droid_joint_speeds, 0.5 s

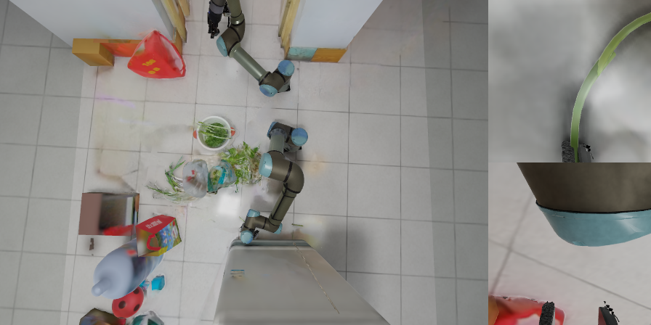R joints 38 -6 -69 -205 72 119, 460 -477 336, 34 6 -94, -21 98 -1, 32. L joints -28 -130 -85 -56 90 107, 446 786 13, 0 0 -100, 71 71 -1, 4. Camera 402 437 1446, -1 -7 -100, -99 17 0

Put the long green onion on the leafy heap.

[0.00, 0.00, 0.00, 0.00, 0.00, 0.00, 0.64, -0.02, 0.09, -0.15, 0.07, 0.00, -0.02, 0.96]
